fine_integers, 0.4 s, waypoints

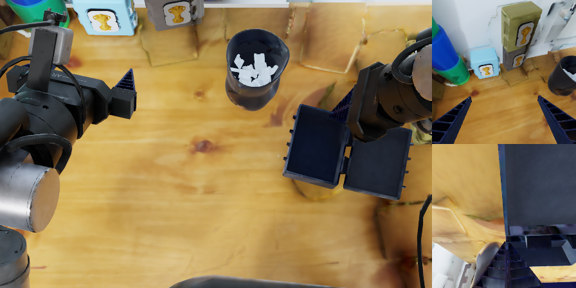R 447 -166 74, 8 31 -95, -98 18 -3, 3. L 439 209 222, 79 -14 -59, -15 -99 3, 103. Camera 144 13 926, 27 2 -96, 8 -100 0
44679,-16563,7419,-18387,21972,2693,291,43915,20868,22153,27133,-1909,13711,10340

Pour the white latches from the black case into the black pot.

44842,-16377,3548,-18142,22381,2924,0,43915,20868,22153,27133,-1909,13711,10340
